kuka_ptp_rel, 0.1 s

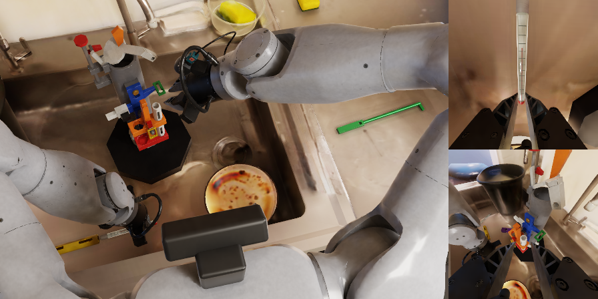R joints 47 -55 -54 -116 114 10 5, 429 20 349, 36 63 -68, 88 -48 1, 26. L joints -12 -66 72 -107 103 -7 0, 296 123 19, 2 -26 -96, 99 10 -1, 11. Camera -71 19 1115, 43 -9 -90, -21 -98 0

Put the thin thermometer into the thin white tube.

R: GRIP(25.7)
L: PTP_REL {A1 0.06, A2 -0.13, A3 -0.16, A4 0.02, A5 -0.16, A6 -0.12, A7 -0.07}
L: GRIP(0.0)
